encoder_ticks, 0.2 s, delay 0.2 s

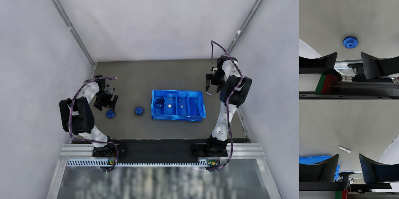R joints -14 135 118 -72 1 -5, 418 -411 44, 0 -1 -100, -16 -99 1, 71. L joints 6 97 66 -60 0 16, 261 345 67, -1 1 -100, -17 -99 -1, 83. Camera -103 19 855, 48 4 -87, 0 -100 -4
1888,3589,3393,1225,2055,1994,71,2115,3152,2802,1364,2046,2225,83

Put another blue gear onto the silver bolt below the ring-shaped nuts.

1927,3527,3292,1263,2037,1406,32,2115,3150,2797,1365,2051,2227,84
